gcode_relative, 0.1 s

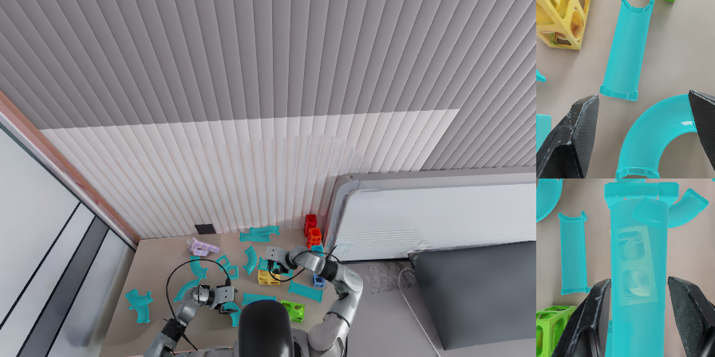R 285 -41 162, 16 53 -83, 96 -29 0, 38. L 199 120 89, 0 -70 -71, -100 4 -4, 59. Camera -47 -11 1051, 66 -4 -75, -10 -99 -3

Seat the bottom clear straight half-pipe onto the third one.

T1 G91 G1 X-3.8 Y5.2 Z-0.6 A0.4 B-0.1 C0.2 S0.0
T2 G91 G1 X-1.0 Y2.4 Z0.4 A-1.0 B0.1 C0.5 S60.3
